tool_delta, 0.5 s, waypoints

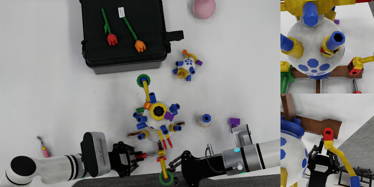R 67 858 37, -92 34 -17, 27 27 -92, 14. L -7 951 88, 75 64 18, 23 0 -97, 13. Camera 977, 0 96 27, 100 0 0

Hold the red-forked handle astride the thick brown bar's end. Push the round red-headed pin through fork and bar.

R500500497502497502486 L501500498499501501487
